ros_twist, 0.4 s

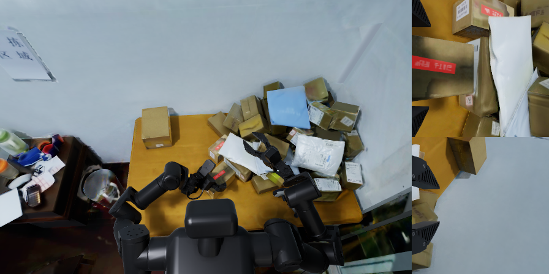R 493 -221 319, 84 48 -25, 54 -77 33, 52. L 394 -68 110, 43 -48 -76, -75 -66 -1, 108. Camera -96 7 1278, 54 -2 -84, -5 -100 -1

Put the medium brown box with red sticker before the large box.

right_twist: {linear: {x: 0.000, y: 0.000, z: 0.000}, angular: {x: 0.00, y: 0.00, z: 0.00}}
right_gripper: {position: 0.050}
left_twist: {linear: {x: 0.012, y: -0.017, z: -0.048}, angular: {x: 0.00, y: 0.00, z: 0.00}}
left_gripper: {position: 0.108}
